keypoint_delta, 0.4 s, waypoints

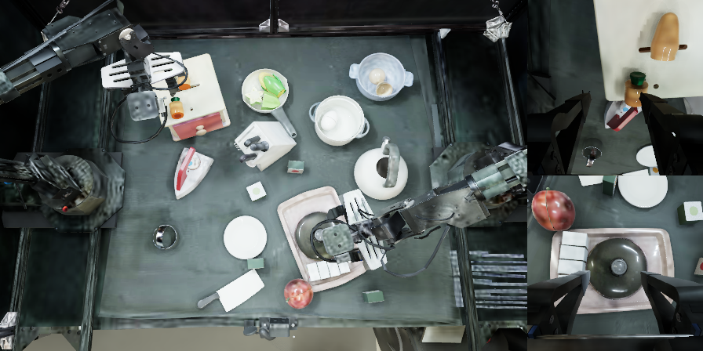R 140 829 73, -49 87 -7, -31 -9 95, 59. L -232 752 363, 0 100 -9, 97 2 22, 49. Camera 925, -1 97 24, 100 1 0

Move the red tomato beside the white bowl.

R495511411478484485492497499 L500500500496500499504500501
